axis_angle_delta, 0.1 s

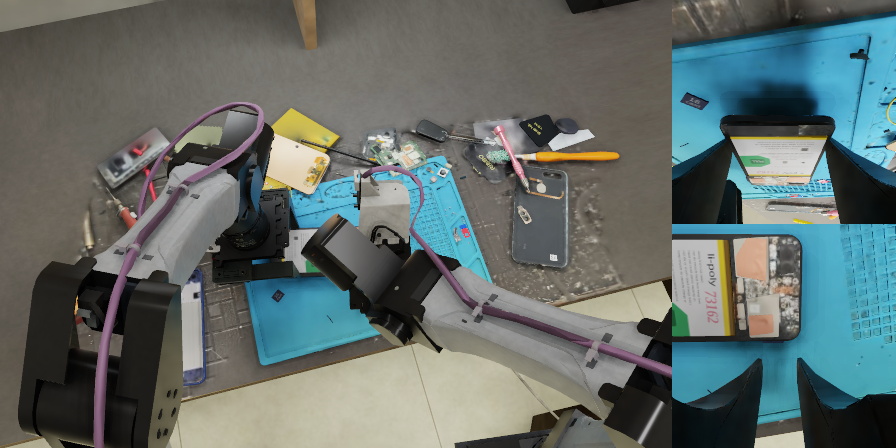R 257 -41 39, 54 -4 -84, -8 -100 0, 25. L 318 67 30, -2 -11 -99, 100 -8 -2, 70. Camera 50 38 809, 36 -5 -93, -13 -99 0

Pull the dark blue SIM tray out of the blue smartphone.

right position: -0.1 0.3 -0.7; rotation: 0.69 0.60 -0.40 0.8
left position: 0.0 0.0 0.0; gripper: 5.9
